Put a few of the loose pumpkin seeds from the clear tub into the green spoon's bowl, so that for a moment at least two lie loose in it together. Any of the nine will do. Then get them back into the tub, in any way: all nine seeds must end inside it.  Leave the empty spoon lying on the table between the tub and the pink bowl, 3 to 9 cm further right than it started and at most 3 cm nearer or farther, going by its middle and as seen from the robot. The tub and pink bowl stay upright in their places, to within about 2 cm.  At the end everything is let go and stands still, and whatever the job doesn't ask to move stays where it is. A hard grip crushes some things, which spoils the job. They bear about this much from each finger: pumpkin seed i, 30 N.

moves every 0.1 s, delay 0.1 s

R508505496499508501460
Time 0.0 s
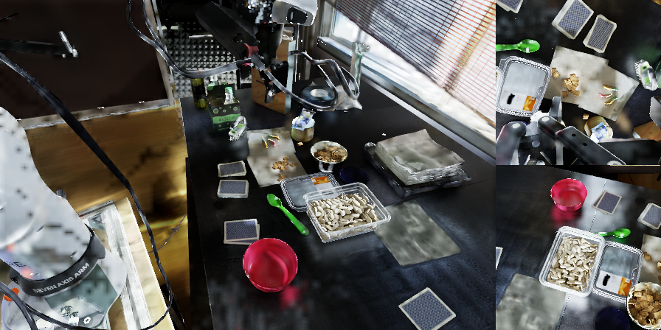C540 R502565395491596526444474579088e411468314

R515509492498517502460
R527516487497523502460
R536522482496526502460
R531519485496520501465
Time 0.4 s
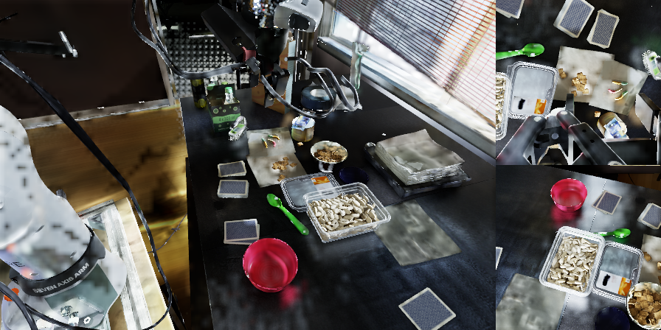C540 R505567392492596526457474586059e412468315

R533521484496520501476
R536520485496522501486
R531515488496518500500
R535517486496520501500
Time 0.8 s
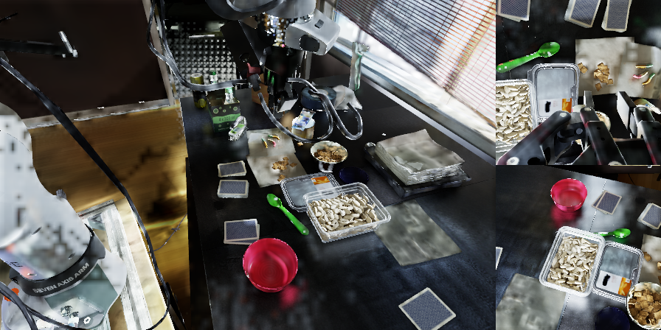C540 R513574388495597524476476594030e417468318

R538519485496522501500
R534515488496518501500
R536518486496520501500
R539520485496522501500
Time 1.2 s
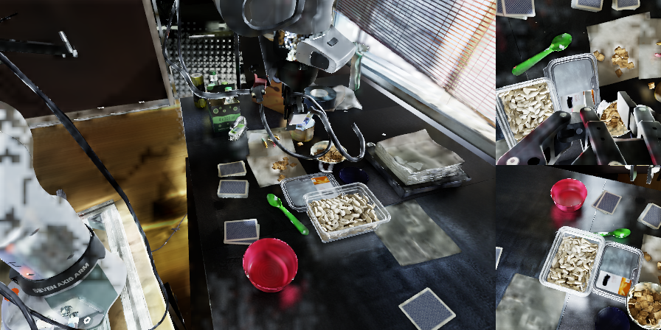C540 R521579383498598522495478597030e423468321

R533516488496518501500
R535519487496519501500
R538522486496522501500
R533518488496518501500
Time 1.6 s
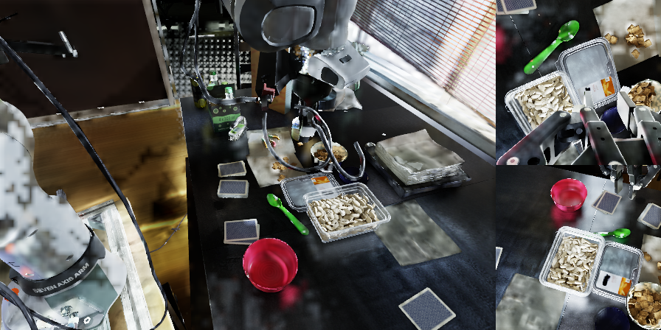C540 R529585380500598519515481597030e429470324

R535521486496519501500
R538523485496522501500
R533519488496518501500
R534522487496519501500
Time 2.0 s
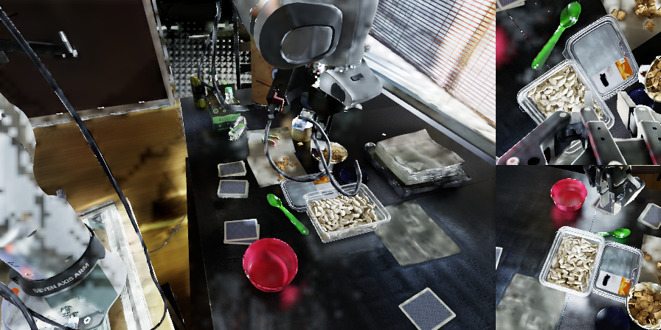C540 R537591375501599516534484593030e436472327

R537525487496522501500
R532521489496518501500
R533525488496519501500
R535528487496522501500
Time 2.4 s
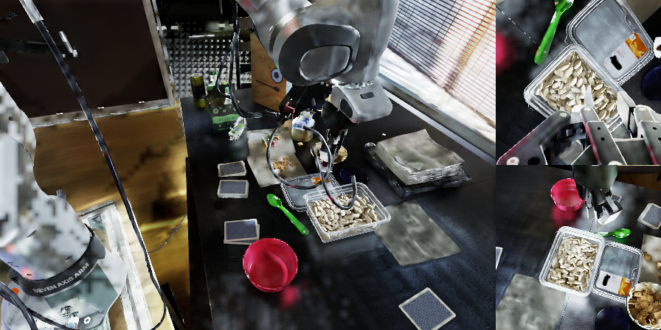C540 R543597372502599513549487586030e443474330

R530523489496518501500
R531527488496519501500
R533530488496521501500
R528524490496518500500
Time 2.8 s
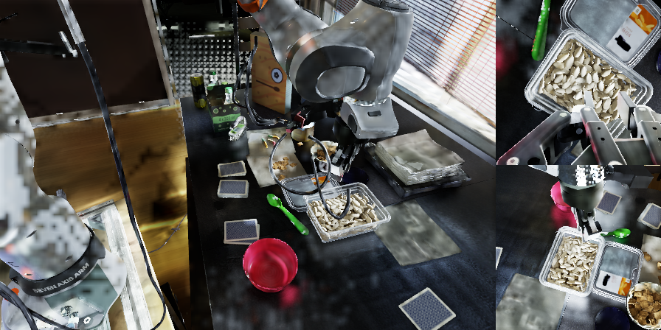C540 R550605369502599510565491576030e450478333

R529530491496519501500
R527532492496520501500
R525528494496518500500
R522528496496519500500
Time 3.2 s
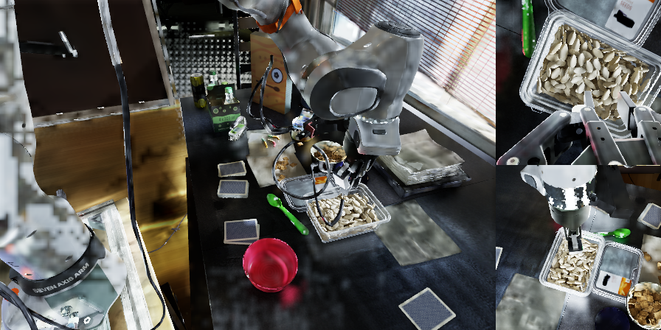C540 R556613365501600507578495562030e458483337

R519525498496518500500
R516522499497518500500
R514516501498514500500
R512513501498513500500
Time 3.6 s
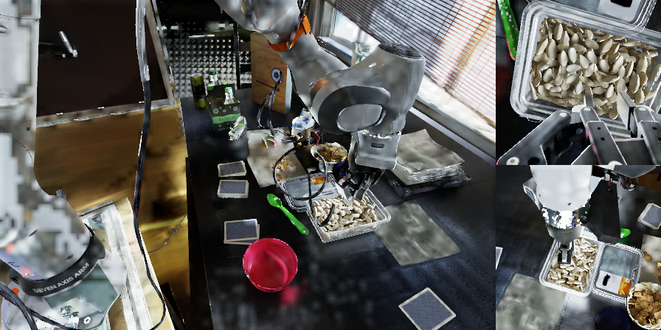C540 R559622363500600503589498546030e463489341

R511511502498513500500
R509510502498513500500
R508510502498513500500
R507509502499512501500
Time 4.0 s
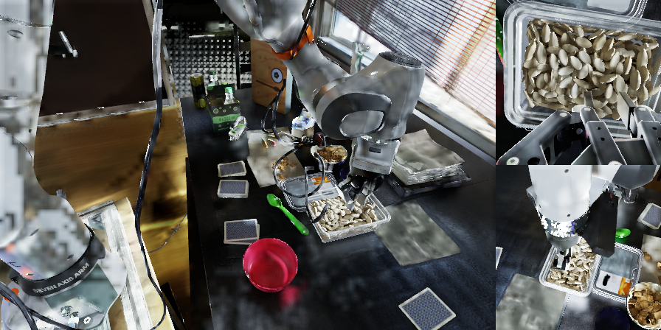C540 R561625363500600501593500536030e466492343

R506509502499509500500
R506509502499506500500
R505507502500504500500
R505504503
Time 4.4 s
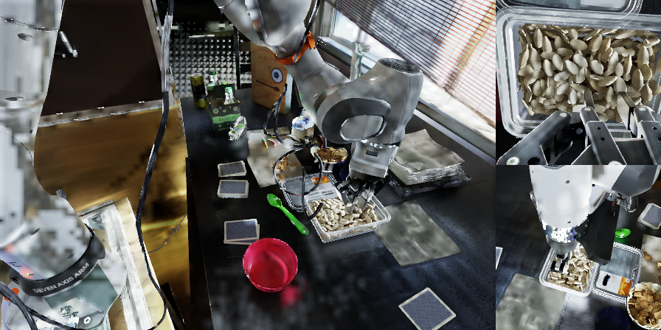C540 R561628363499600500596501529030e467494344

R505501502
R505500502
R505499502
R504500502
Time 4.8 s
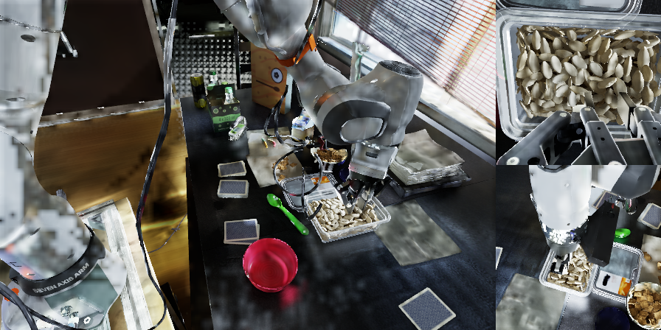C540 R562629363499600500596500528030e467494345

R503501502
R501501501
hold
hold
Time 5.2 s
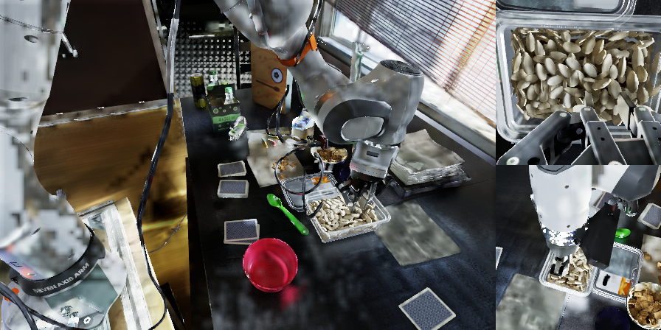C540 R563629363500600500596500527030e468495346

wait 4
R499503500
R499506500
R499510500
R500514500
R500517500
R500521500
R500520500500499500478
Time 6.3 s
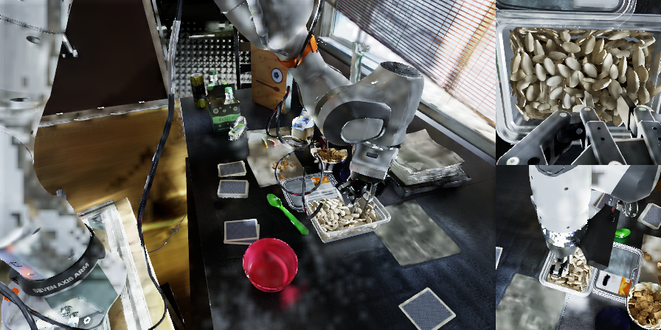C540 R563630363500600500596500527030e468495346

R500519500500499500478
R499519500500499500481
R498520499499499500491
R497521499
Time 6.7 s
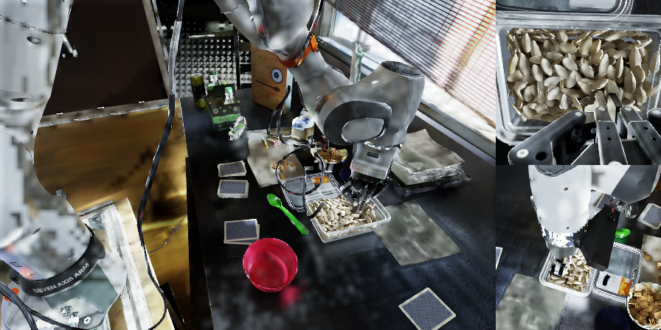C540 R563630363500600500596499526008e468496346

R497519499
R497518499
R497518499
R497518499
R497518499
R497518499
R497504499
R497490499
R497475499
R496461499
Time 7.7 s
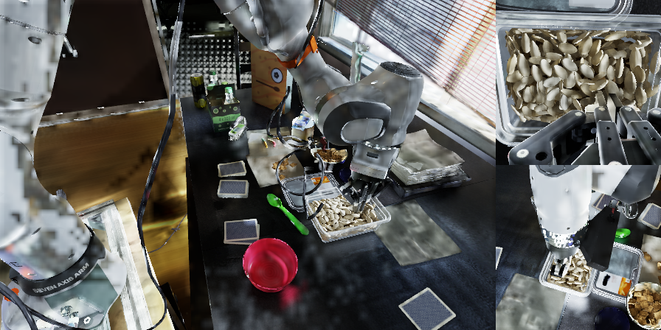C540 R564629364501600500596499526008e468495346

R494464498
R492472497
R491484496
R490493495498499503500
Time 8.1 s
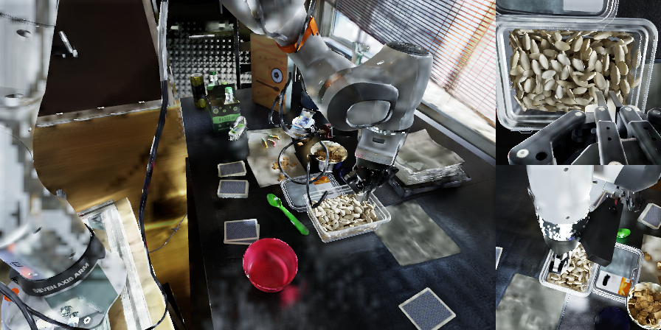C540 R565621365502600501596497527008e465492345

R490497494498499503500
R492497495
R494496497
R496496498
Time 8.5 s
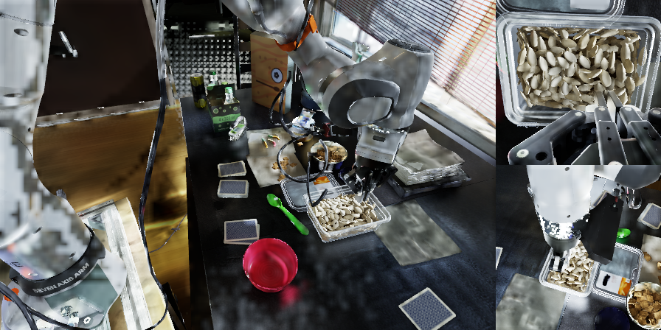C540 R564621364500600500596500527008e464492345

R497497499
R498499499
hold
hold
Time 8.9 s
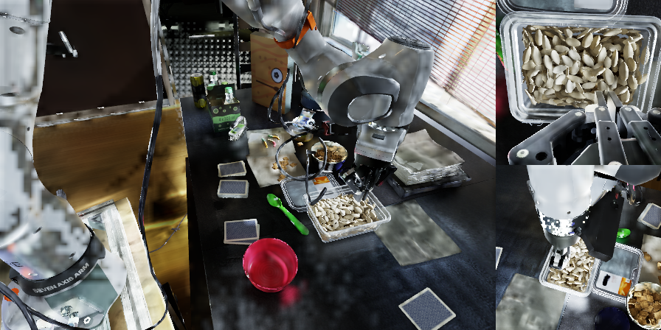C540 R563620363500600499596501527008e464491344

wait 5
R502501501
R501501501
R501501502
R501501502
R501501502
R502501501
R502500501
hold
hold
R497500502
R492500504500498499500
R478499509500496499500
R465498513500494499500
